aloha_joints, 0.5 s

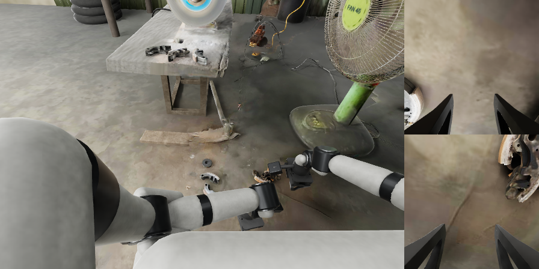R joints -19 46 -41 -86 -32 22 -60, 465 -289 90, 0 0 -100, 100 -4 0, 52. L joints -15 0 -73 -79 -12 77 -26, 324 -87 71, 0 0 -100, -98 -20 0, 42. Torso joints 43. Base. Camera 64 61 775, 69 -1 -72, -1 -100 0
[-0.256, 0.000, -1.282, -1.378, -0.212, 1.352, -0.462, 0.47, -0.324, 0.809, -0.719, -1.508, -0.564, 0.391, -1.044, 0.57, 0.043, 0.000, 0.000, 0.000]

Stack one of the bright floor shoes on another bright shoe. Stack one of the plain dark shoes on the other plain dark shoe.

[-0.256, 0.001, -1.282, -1.378, -0.211, 1.352, -0.462, 0.48, -0.324, 0.809, -0.719, -1.507, -0.564, 0.391, -1.044, 0.59, 0.043, 0.025, 0.005, -0.012]
